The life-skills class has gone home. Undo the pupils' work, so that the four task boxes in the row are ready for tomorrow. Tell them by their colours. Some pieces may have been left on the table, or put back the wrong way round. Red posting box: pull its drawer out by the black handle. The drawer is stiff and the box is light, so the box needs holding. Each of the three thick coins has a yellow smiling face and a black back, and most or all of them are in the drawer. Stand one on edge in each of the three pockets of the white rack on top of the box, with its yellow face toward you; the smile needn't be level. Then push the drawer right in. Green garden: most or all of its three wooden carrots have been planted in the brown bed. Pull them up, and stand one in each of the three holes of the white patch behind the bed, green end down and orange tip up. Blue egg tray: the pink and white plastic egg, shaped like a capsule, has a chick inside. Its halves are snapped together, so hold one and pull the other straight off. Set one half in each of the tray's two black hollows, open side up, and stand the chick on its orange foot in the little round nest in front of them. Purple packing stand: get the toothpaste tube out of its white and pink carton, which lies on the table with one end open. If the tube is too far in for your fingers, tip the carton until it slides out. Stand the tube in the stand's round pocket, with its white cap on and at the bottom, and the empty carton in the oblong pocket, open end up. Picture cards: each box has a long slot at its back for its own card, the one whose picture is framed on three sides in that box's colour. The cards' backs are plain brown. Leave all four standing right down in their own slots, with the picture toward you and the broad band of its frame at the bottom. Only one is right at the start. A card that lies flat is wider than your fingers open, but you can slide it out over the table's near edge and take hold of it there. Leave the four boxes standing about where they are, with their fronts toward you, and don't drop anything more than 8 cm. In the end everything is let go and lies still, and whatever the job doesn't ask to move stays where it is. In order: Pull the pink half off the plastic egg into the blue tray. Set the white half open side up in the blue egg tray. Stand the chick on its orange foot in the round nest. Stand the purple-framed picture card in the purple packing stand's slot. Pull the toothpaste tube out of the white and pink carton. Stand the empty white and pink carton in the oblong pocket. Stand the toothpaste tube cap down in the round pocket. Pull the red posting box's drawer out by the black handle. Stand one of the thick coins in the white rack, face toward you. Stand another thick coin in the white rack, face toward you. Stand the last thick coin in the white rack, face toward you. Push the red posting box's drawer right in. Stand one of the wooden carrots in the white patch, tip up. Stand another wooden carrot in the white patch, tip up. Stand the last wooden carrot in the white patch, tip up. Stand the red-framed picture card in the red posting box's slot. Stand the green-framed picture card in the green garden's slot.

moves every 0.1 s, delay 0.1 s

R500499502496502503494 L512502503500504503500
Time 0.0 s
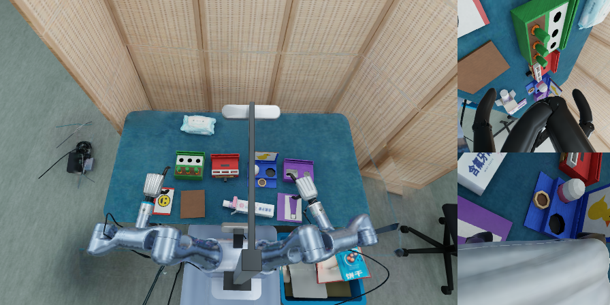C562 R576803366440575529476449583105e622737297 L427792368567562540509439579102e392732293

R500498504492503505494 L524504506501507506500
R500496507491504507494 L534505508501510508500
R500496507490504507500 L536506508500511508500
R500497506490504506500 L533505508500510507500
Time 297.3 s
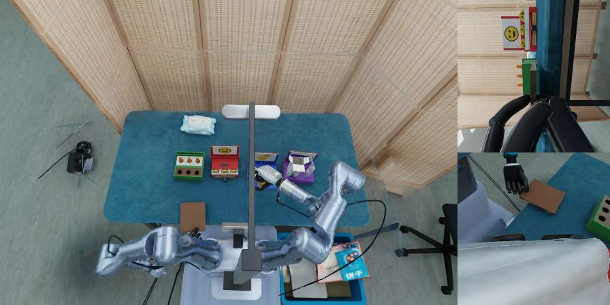C562 R526779358426558465449486585020e599698333 L462832321510500600500600500006e396742276

R481496505500500501505 L504466502503504490499
R482498503 L505468502504505491499
R486502501 L510469505502506490499
R489507498 L514469509501508488499
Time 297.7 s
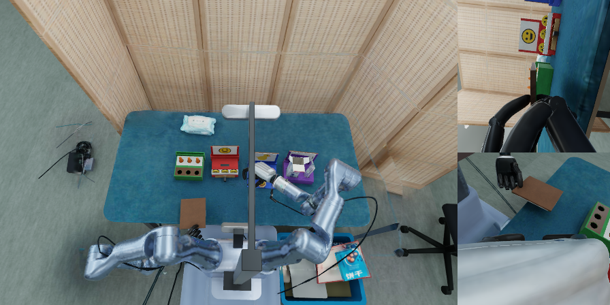C562 R519777361426557466449485585022e596697335 L464819322513496599513599502006e392731275

R492508497 L513474509502508490499
R496504499 L516477510500509491499
L520476513496508489499
L519478513497508491499
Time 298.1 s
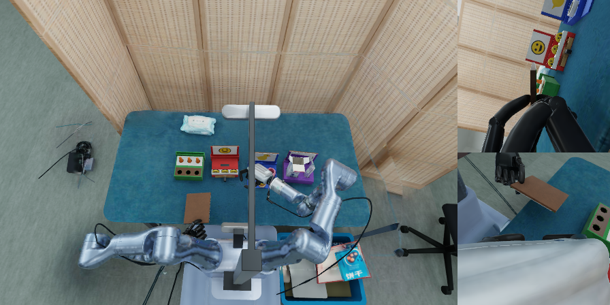C562 R517779360426557465449486585022e594700337 L470808326519496598530595498006e390724285

L518479513495508491499
L520478515492508490499
L518479513496508492499
L517478511495508492499
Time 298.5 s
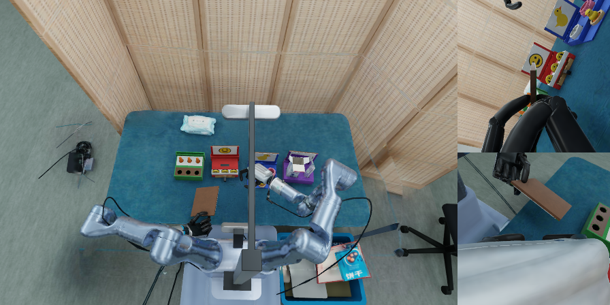C562 R517779360426557465449486585022e594700337 L478799333529502596545588485006e394715307

L517476512491508491499
L514479511495507493499
L512479510494508492499
L511475513489508490499
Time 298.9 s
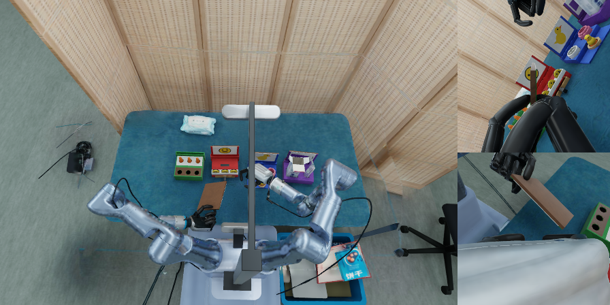C562 R517779360426557465449486585022e594700337 L483791337537512592553579469006e402707322

L512470516490510488499
L509475515489510488499
L506482515488509489499
L505486514487509489499
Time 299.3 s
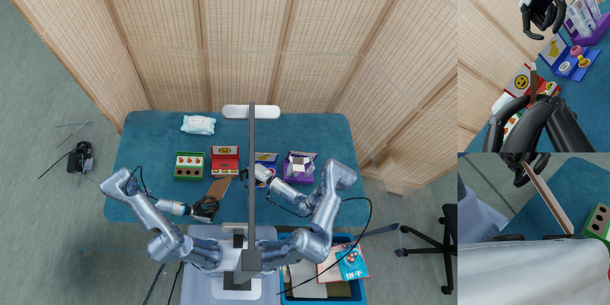C562 R517779360426557465449486585022e594700337 L487781344550521584560561449006e412704333

L505492511486509490499
L506496509485509491499
L508497505485509492499
L510497501485510492499
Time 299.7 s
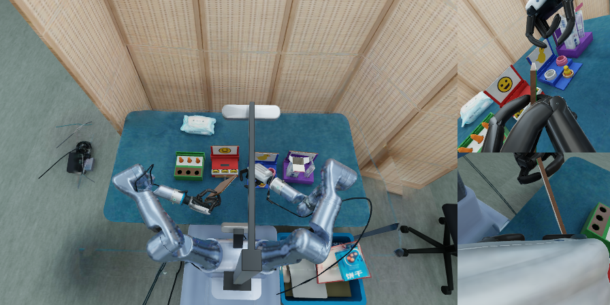C562 R517779360426557465449486585022e594700337 L488779348560531573560542432006e419710338

L511496497487509494499
L510496496491507496499
L508497497493505497499
L507498497493504498499
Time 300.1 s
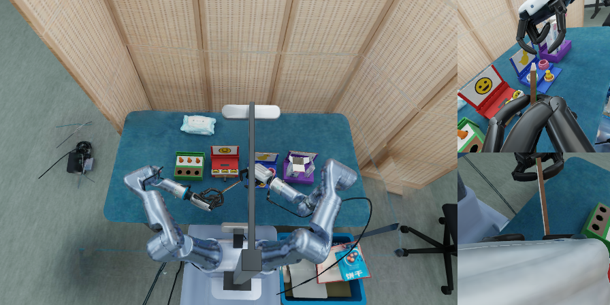C562 R517779360426557465449486585022e594700337 L492778348570538560555525420006e424718341

L507497497494503498499
L507496497494503498499
L506497497495503498499
L504498499498502498499
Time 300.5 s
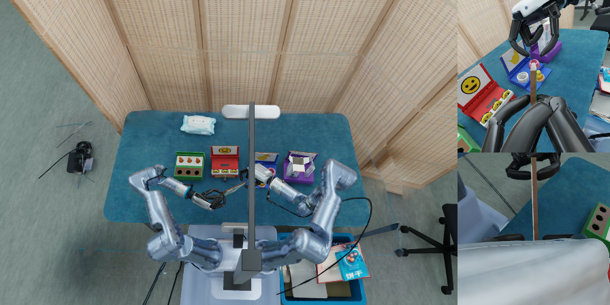C562 R517779360426557465449486585022e594700337 L495777346574542553551515416006e427722342

hold
hold
hold
hold
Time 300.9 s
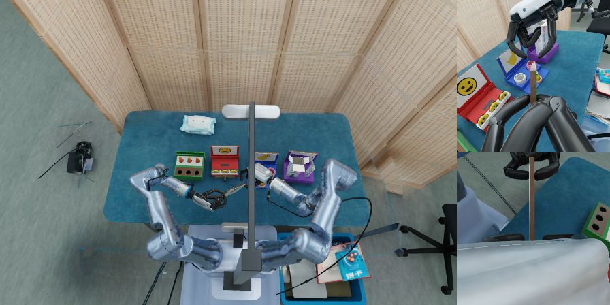C562 R517779360426557465449486585022e594701337 L495777346575541552551514415006e427723342

R497505498
R494509497
R494509496
R496506497501500500500
R496506498
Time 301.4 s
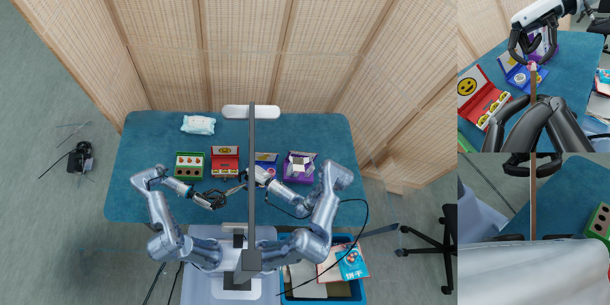C562 R515782359426558466449485585022e593704338 L495777346575541552551514415006e427723342

R496506498
R496506498
R496505498
R496504498
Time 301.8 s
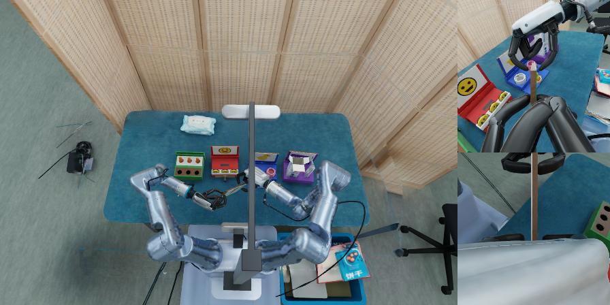C562 R513785358426558466449485585022e593708339 L495777346575541552551514415006e427723342

R498502499
hold
R500500500500500500475
R500500500500500500475
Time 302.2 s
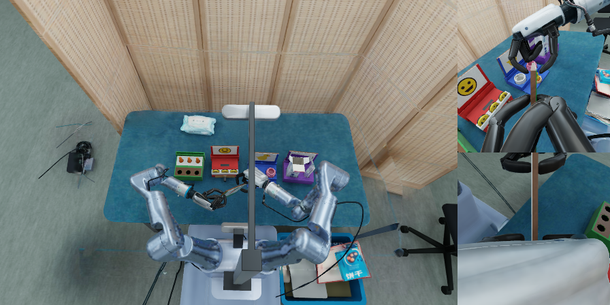C562 R513786358426558466449485585008e592709339 L495777346575541552551514415006e427723342

hold
hold
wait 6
L500500500500500500523
L500500500500500500523
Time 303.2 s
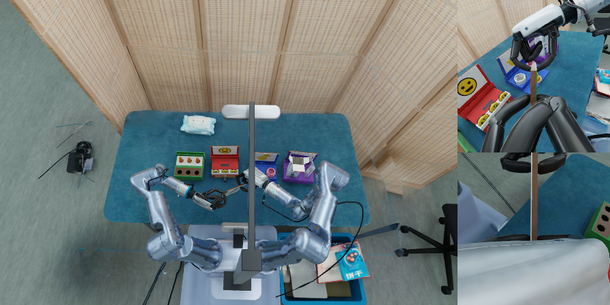C562 R513786358426558466449485585006e592709339 L495777346575541552551514415008e427723342

L500500500500500500512
hold
hold
hold
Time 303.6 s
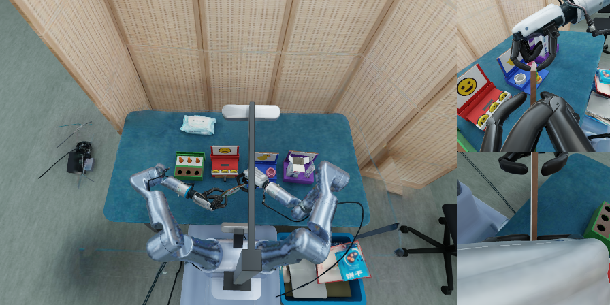C562 R513786358426558466449485585006e592708339 L495777346575541552551514415019e427722342

hold
R512501509499499498498 L493489494
R523502518499497496498 L486479488
R531501524497496493498 L485477490502503502500
R531498521493494492498 L488480495505505503500
R528497519494494491498 L490482498507506503500
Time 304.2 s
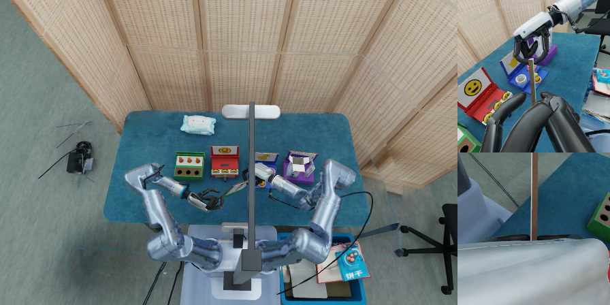C562 R521786364429558459446493584006e593700337 L491769343576541551549517414019e425714342

R515489521494496491498 L494488502508507504500
R502479524491497491498 L497492507510509504500
R498477524493497492498 L498495508510508504500
R491485524495498490498 L498495507509508504500
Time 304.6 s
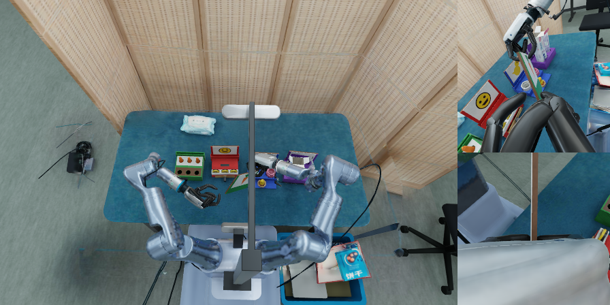C562 R525778374438558447442511581006e587685334 L489765345579538548538531413019e428706342

R482492524494500489498 L498495508509509504500
R477491524495500490498 L498495508510508504500
R477503521494500487498 L498495509512510505500e507491501
R477514519492500483498 L497494511514512506500
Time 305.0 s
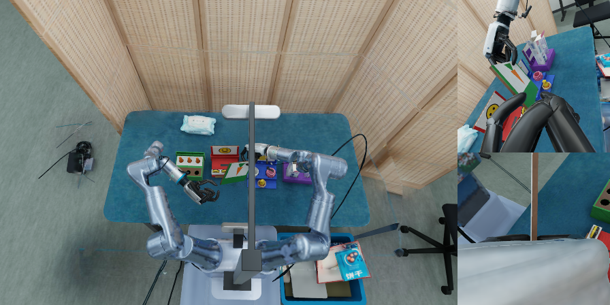C562 R518775383443559443446526580006e574680334 L488763348582536544526544414019e431703343

R478522514492498481498 L498493513515513505505
R481526510494495480498 L498493512514513506505
R486523506495495484498 L498495512514513506500
R489518503497495488498 L498496512515513506500
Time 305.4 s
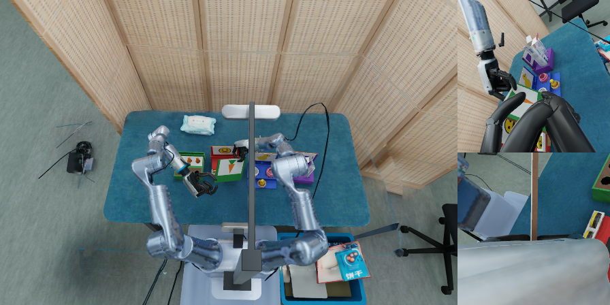C562 R508784389458563434456550575006e548685337 L487760354587535535505564424021e437700344

R496510502499497493498 L497497511515513506500
R499503500500498497498 L498496512514513506500
L497498512514512506500
L497499511514512506500
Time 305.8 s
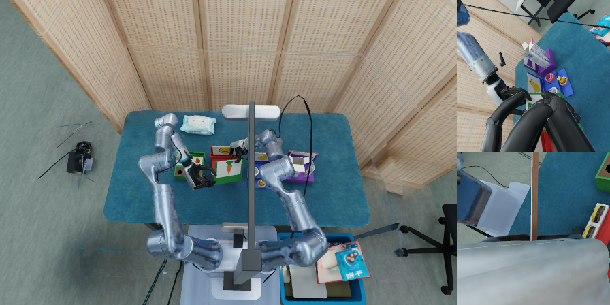C562 R507786389464564432457553573006e541690337 L486759358590535527489577438021e443698345

L497499512515512507500
L498499513515513506500
L497500514515513506500e522491499
L497502513515512507500e523487497
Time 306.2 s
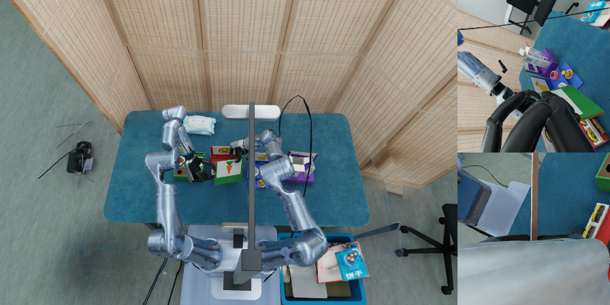C562 R507786389464564432457553573006e541690337 L485758363591537518473587459021e449694345

L498502514515511507500
L497501514515512506500
L496502513515512506500
L497502514515512506500
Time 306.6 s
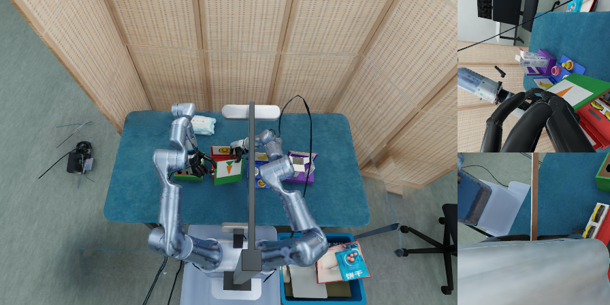C562 R507786389464564432457553573006e541690337 L484759368590542510460590484021e457688342

L497502514515512506505e525481487
L497503514515512507505e527482485
L497504515515511507500
L498504514515512506500
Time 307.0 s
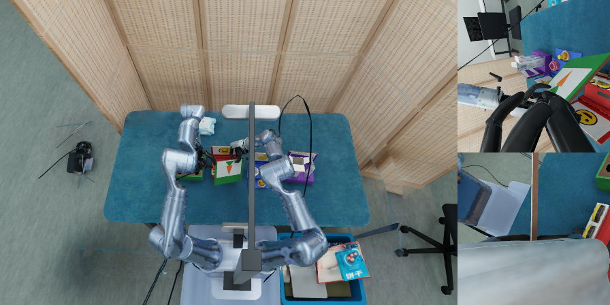C562 R507786389464564432457553573006e541690337 L483761374587548503452586514024e467679336

L497505514515512506500
L497505514515512506500e525486480
L496506514516512506500e527489479
L497506514516511506500
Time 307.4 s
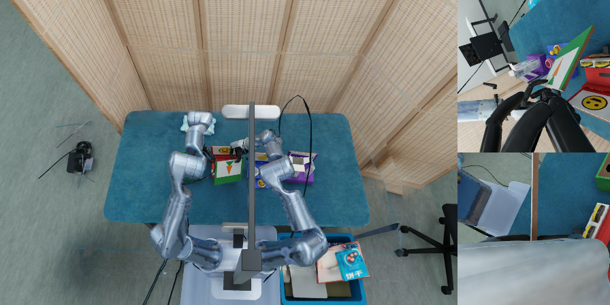C562 R507786389464564432457553573006e541690337 L482763379583555498450576541024e474673329

L498507514515512506500
L497507514515512506500
L498509513515512506500
L499510511514511505500e519499485
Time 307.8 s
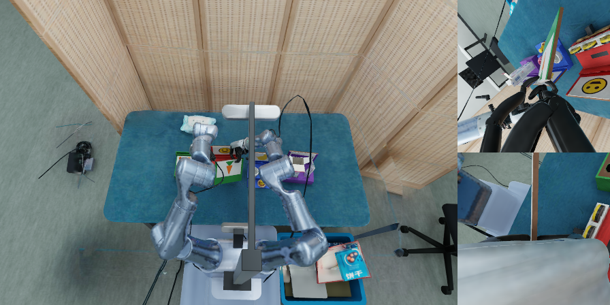C562 R507786389464564432457553573006e541690337 L481767384578562497453561564024e480670322

L500506507509507503500e515502490
L501505503504501501500
L503506500502501501500
L504508498
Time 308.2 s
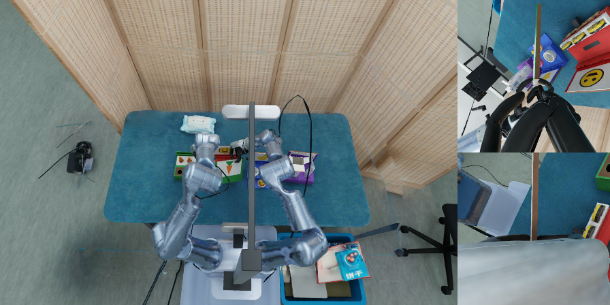C562 R507786389464564432457553573006e541690337 L481770386576565497456555571024e485670319

L504507499
L503506499501501500500
L503506498
L504506498501501500500
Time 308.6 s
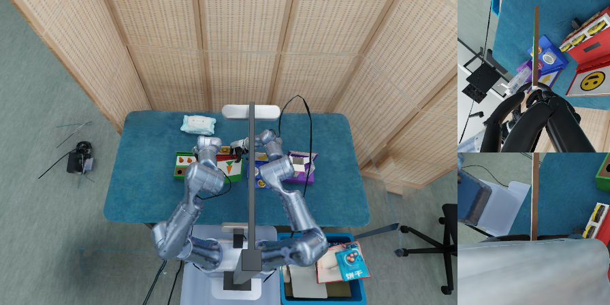C562 R507786389464564432457553573006e541690337 L483773385576565497457554572024e486671319

L503504499
hold
hold
hold
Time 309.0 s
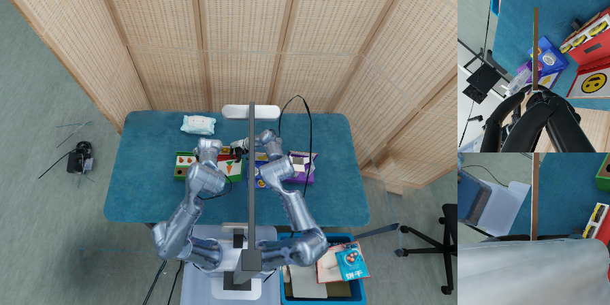C562 R507786389464564432457553573006e541690337 L483774385576565497457553573024e487671319

hold
L503505499501501500500
L505509497501502500500
L505509496
L504506498501501500500
L504506499
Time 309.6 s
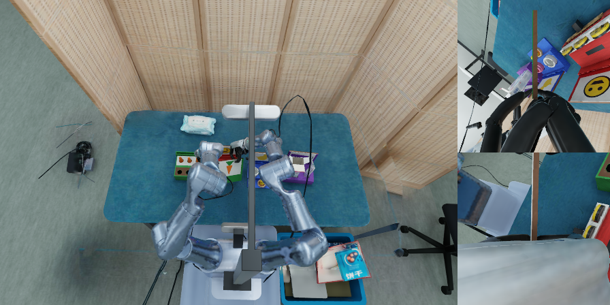C562 R507786389464564432457553573006e541690337 L485777384576565496459552574024e488672319

L504506498
L503506498
L503506498
L502504499
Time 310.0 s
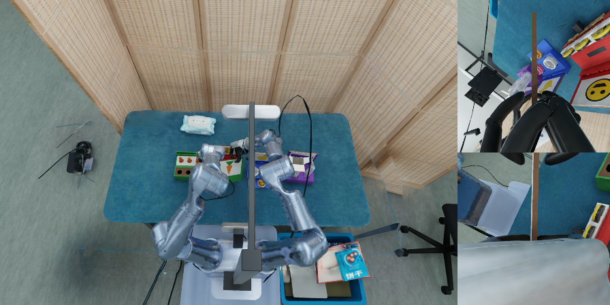C562 R507786389464564432457553573006e541690337 L486779383576565496459552575024e489673319

hold
hold
L500500500500500499473
L500500500500500499473
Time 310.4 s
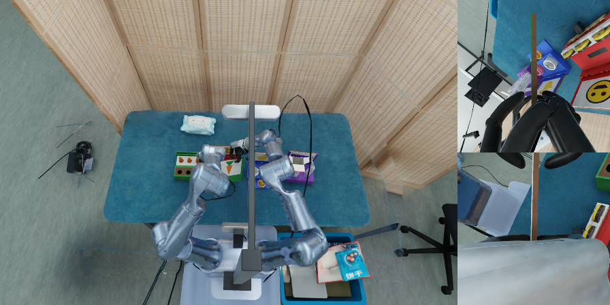C562 R507786389464564432457553573006e541690337 L487780383576565496459552575016e489673319

hold
hold
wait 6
R500500500500500500522
R500500500500500500522
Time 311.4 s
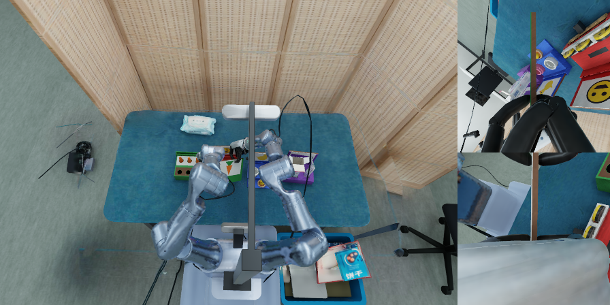C562 R507786389464564432457553573007e541690337 L487780383576565496459553575006e488673319

R500500500500500500512
R500500500500500500505
hold
hold
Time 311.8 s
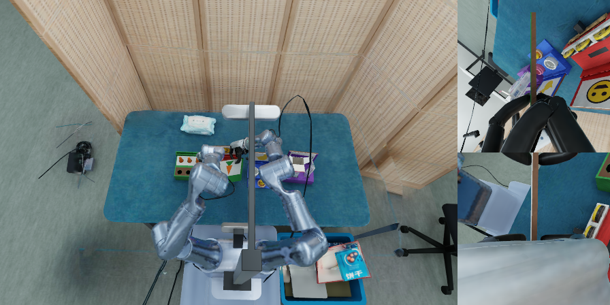C562 R507786389464564432457553573018e542690337 L487780383576565496459553575006e488673319

hold
R503489506
R507479512
R517474514503499502500 L493494507501504499499
R524475510504498504500 L485489515501507498499
R520480506503500504500 L486489517502505497499
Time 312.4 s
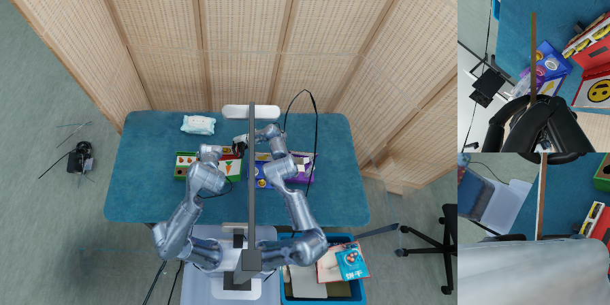C562 R512779393465566433455551574018e545687337 L485779384576564493463553577006e484672321

R522487499505500506500 L484490516502506495499
R528491493507499508500 L479490517502508492499
R534491492507501509500 L473488522503507491499
R520493495504501507500 L484492514502504494499
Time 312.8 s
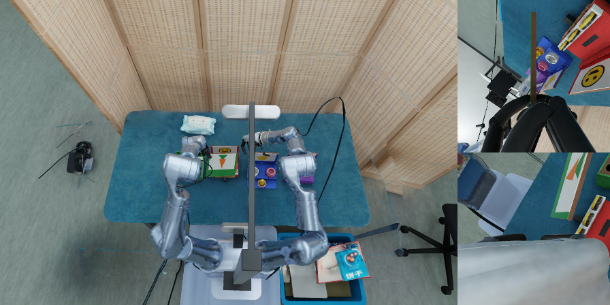C562 R523774392462569438449540576018e558680336 L477774391580559485476553582006e467668327

R519495494504502507500 L483496512503504494499
R526495490507501508500 L477499513504507492499
R535495489507503509500 L467497519505505491499
R521495493504503507500 L480497512503503494499e469509504
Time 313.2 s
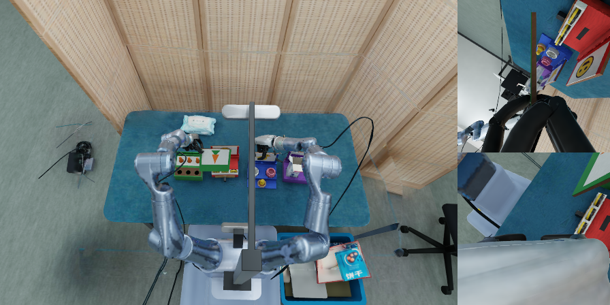C562 R534773389456571445445528579018e574676333 L467773397583552480489550586006e448670331

R517496491505503506500 L482500510504502494499
R521498487509502506500 L477503512506504493499
R529499485509505507500 L465504516508502493499
R518498490505504505500 L478501511506501494499
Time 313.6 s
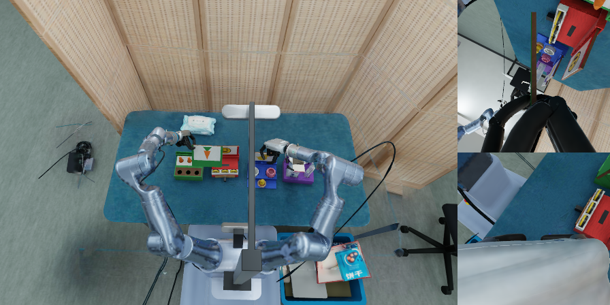C562 R544772384450573454446515583018e588676328 L457774402585548478499543590006e433676332

R514498490506504504500 L481503511507500494499
R515500487511503503500 L478505515510502494499
R520502484511505503500 L469508518511500493499
R517503485512506503500 L471509518512499494499
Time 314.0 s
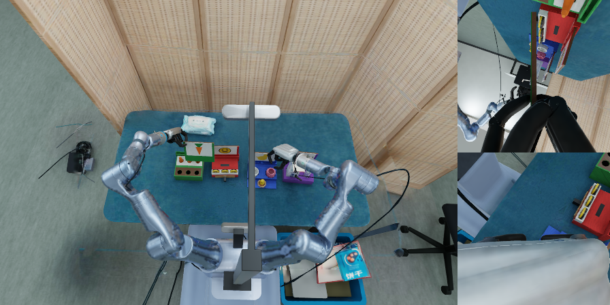C562 R553774378446578468449500586018e599678323 L445776409588544482505529596006e417687330

R516505486513507502500 L473511518514498495499
R511505488510506502500 L480509515511498495499
R510508487511506502500 L479512514512497497499
R512513484514508501500 L479515515516498500499
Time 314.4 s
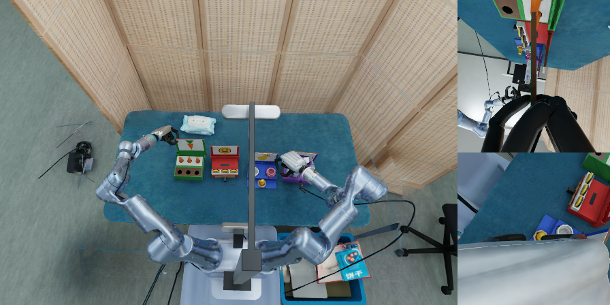C562 R559776373445582487455483587018e607686320 L435781416589544490506509599006e406701326

R508510488508507502500 L485511509509496499499
R508513488507507501500 L494514504503497498499
R513519485512509497500 L501519503
R508517485507508500500 L501517500
